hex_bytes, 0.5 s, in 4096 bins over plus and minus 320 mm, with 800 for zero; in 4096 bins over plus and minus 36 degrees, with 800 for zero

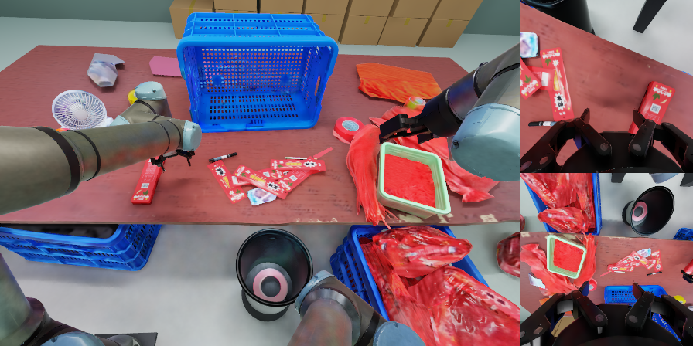R 331 342 408, -3 87 49, -100 0 -7, 88. L -285 674 599, 2 100 -2, -93 1 -38, 88. Camera 769, 3 76 65, 100 -4 0

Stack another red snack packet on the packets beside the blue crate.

8008008008008008000008B54A28127F286F34D001
